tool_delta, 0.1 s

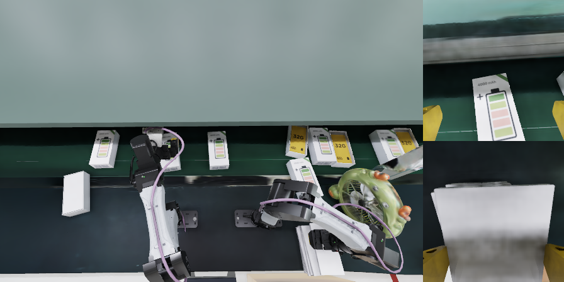R 420 831 25, 4 99 11, 100 -4 0, 77. L -202 721 374, 0 55 84, 100 1 -1, 94. Camera 944, 0 89 46, 100 0 0

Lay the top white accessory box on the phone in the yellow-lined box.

R546490497502501506494 L500500500
